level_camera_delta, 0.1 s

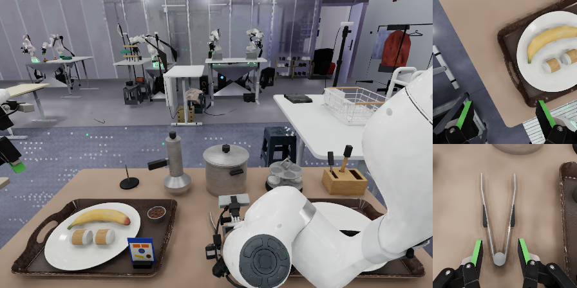R 27 523 456, -11 67 73, 99 -1 16, 55. L -551 317 535, 9 98 18, 90 0 -44, 89. Camera 555, -1 43 90, 100 2 0

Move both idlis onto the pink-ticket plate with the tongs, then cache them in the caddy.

R499505506500500500499 L500500500500500500499
